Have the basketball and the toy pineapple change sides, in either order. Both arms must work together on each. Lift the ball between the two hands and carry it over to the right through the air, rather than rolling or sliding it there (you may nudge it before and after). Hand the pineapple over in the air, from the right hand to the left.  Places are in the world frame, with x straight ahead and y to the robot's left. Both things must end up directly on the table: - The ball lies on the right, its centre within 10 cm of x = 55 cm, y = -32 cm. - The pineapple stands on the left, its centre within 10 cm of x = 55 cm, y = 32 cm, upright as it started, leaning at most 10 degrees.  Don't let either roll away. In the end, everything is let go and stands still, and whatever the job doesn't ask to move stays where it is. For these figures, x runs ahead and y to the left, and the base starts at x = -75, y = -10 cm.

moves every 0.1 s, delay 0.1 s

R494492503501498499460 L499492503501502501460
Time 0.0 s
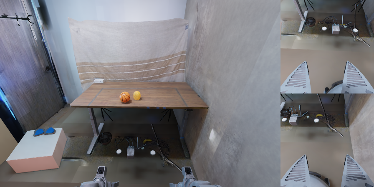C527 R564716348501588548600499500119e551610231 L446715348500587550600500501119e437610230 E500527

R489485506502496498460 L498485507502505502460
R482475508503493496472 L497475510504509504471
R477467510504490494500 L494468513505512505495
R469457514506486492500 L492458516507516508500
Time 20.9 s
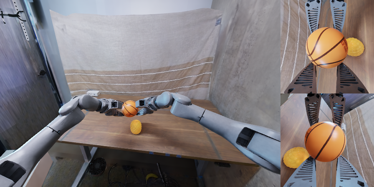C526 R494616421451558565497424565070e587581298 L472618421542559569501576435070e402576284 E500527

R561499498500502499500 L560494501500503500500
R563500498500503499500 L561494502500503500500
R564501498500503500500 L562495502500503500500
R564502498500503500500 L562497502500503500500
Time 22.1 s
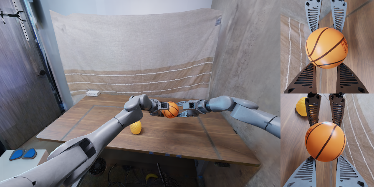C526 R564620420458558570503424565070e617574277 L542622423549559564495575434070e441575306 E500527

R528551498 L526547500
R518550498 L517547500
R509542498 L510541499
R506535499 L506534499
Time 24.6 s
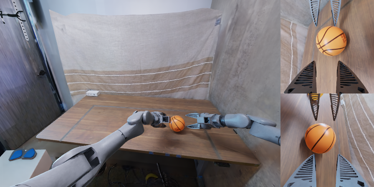C526 R587638414457557570504424565070e618576273 L545641419551559563493576435070e444581303 E500527

R495447480491510503500 L477448487495495490500
R473457482488512504500 L469455483493493487500
R456469485487512505500e499498504 L459463479492493486500
R442477489486513507500e484517522 L448479476491493484500
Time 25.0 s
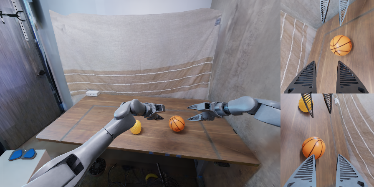C526 R580617408464563568518433572070e626566267 L535619413556555563509571430070e431585296 E500527

R434493489485515509500 L444489475490492483500
R429491494485516509500 L441502474489492483500
R427487498486516510500 L442506474489492483500
R425486500486516510500 L442511473489492483500
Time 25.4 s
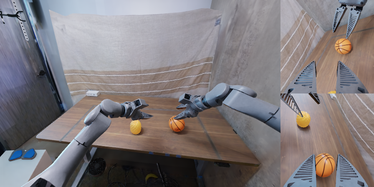C526 R556615404470574560541453578070e615572281 L512611404562546563535556424070e418593279 E500527

R425490500486515510500 L443513473489493482500
R428495501487515510500 L443517473489493482500
R433499501487516508500 L444518473489493483500
R433508501486519508500e456458546 L447521473490493484500
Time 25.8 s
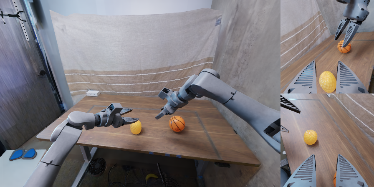C526 R529615403470580551559473577070e597571301 L487613395567537564555533423070e412599259 E500527

R422515498483522509500e434473543 L449524474491494485500
R421522496483521508500e429484535 L457527477492495487500
R424528494483519507500e430490527 L463527481493496490500
R440527494487514505500e446493517 L474523485495497493500e494497482
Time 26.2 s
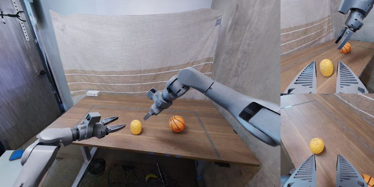C526 R510621404471585545573490568070e585565310 L468619386569530566566512426070e411601244 E500527

R461520497492508503500e467496508 L480519490497498496500e493496487
R485507501498503501500 L487513494
R497500501 L495507497
L498503499
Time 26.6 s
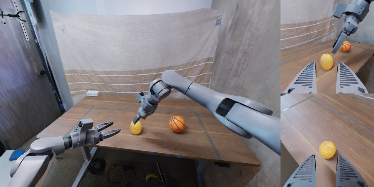C526 R497628403472587540580498560070e572564314 L462625382569528567568507427070e409600239 E500527

L498503499
L498503499
L498502499
L498502499
L499501500
hold
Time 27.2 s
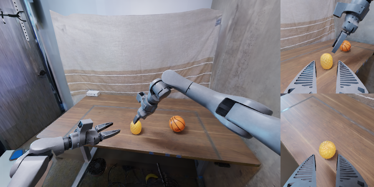C526 R497628403472587540580498560070e572564314 L462625382569529567568506427070e409600239 E500527

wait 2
R498507503499500500540 L500500500499500499540
R497514506500500500540 L501501500499500499540
R494524512500500500531 L502500501500500500531
R491532515500500500514e490497502 L504500501500500500514
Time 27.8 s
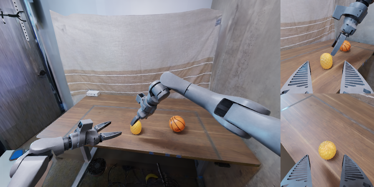C526 R496632404472588539580498560110e570564314 L462625382569529566568505427110e409600239 E500527

R490534517500500500506e486497502 L505500501500500500506
R491528522 L504500502
R492523516 L503500501
R493518511 Le496497499
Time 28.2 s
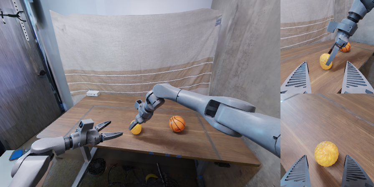C526 R492646410472588539580499560119e564564314 L463625382569529566568505427118e409600239 E500527

R496508507 Le495497499
R498501503
R500498502
R501499502
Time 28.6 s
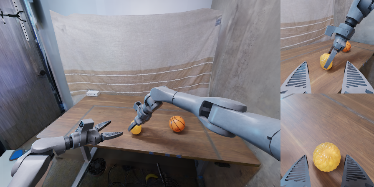C526 R491650412472588539580499560119e560564314 L463625383569529567568505427118e408600240 E500527

R501499502
hold
hold
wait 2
R500500500500500500460
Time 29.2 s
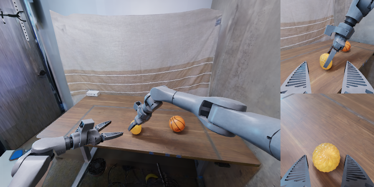C526 R491650413472588539580499560119e560564314 L463625382569529567568505427118e408600239 E500527

R500500500500500500460
R500500500500500500468
R500500500500500500489
R500500500500500500489
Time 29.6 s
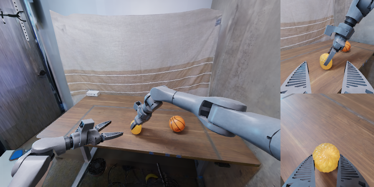C526 R491650413472588539580499560078e560564314 L463625382569529567568505427118e408600239 E500527

R500500500500500500489
R500492499
R500484499
R497471496
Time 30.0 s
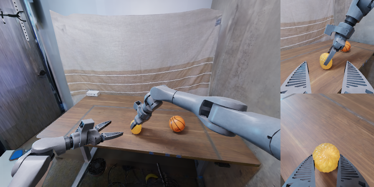C526 R491648413472588539580498560078e560563314 L463625382569529567568505427118e408600240 E500527

R496463493
R491464487 L513505513
R488468482 L526510526
R489480483 L530511535
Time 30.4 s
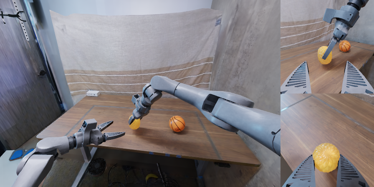C526 R488633409472587540580499560078e562560316 L467627385569529566568505427118e410600243 E500527

R493492486 L531510538
R497499491e507496501 L529508536
R499501495e509494502 L526506533
R502496504 L519504526
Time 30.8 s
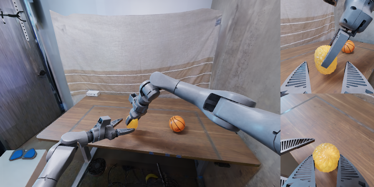C526 R485631404472588539579499561078e563560316 L480633398569529566568505427118e415602255 E500527

R500496502 L514503519
L506501510
L502500504
L499500502
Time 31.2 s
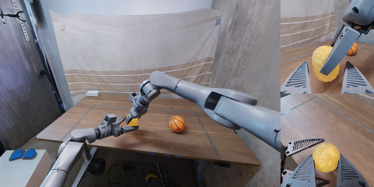C526 R485630405472588539580499560077e564558316 L486634404569529566568505427118e418602262 E500527

L499501502
L499501502
hold
hold
hold
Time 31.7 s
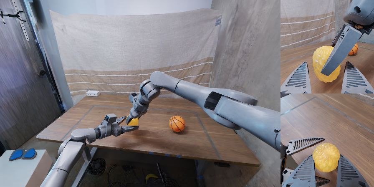C526 R485629405472588539580499560077e564558316 L485634405569529566568505427118e419602262 E500527

hold
L500500500500500500460
L500500500500500500460
L500500500500500500468
L499500500500500500489
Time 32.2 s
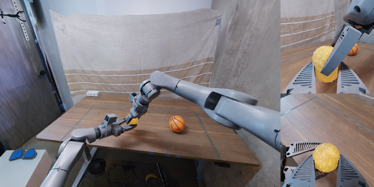C526 R485629405472588539580499560077e564558316 L486634405569529566568505427077e419602262 E500527

L499500500500500500490
L499500500500500500490
hold
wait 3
R500501500500500500529
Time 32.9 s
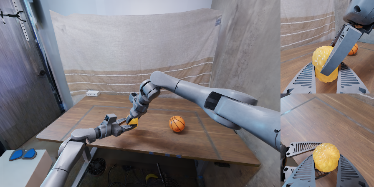C526 R485629405472588539580499560077e564558316 L486634405569529566568505427077e419602262 E500527

R500501500500500500529
R500501500500500500518
hold
hold
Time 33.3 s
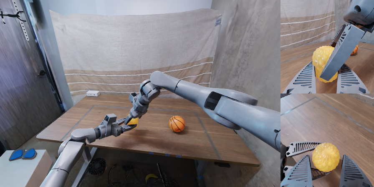C526 R485629405472588539580499560104e564558316 L485634405569529566568505427077e419602262 E500527

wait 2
R503493496
R506485493
R512476487
R517470482
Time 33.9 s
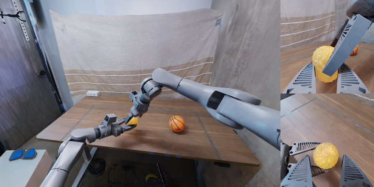C526 R487625403472587539580499560104e568558316 L485634405569529566568505427076e419602262 E500527

R527467477502500501500e547490496 L493500504500497500490
R535467474504500502500e562488490 L486500508500495500490
R541470482506501503500 L475502513500491500490
R539479483506501503500 L466503517500487500490
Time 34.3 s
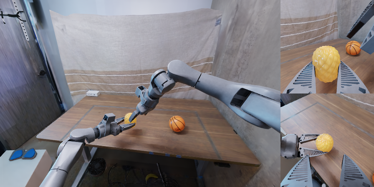C526 R496611393469585542579499561104e584555314 L481633407565528570572506431076e419602261 E500527

R532492484504501502500 L456504522499480500490
R525498487e536492482 L450504525499476500490
R513500492e523487490 L450504525499474500490
R505493501 L450504525499473500490
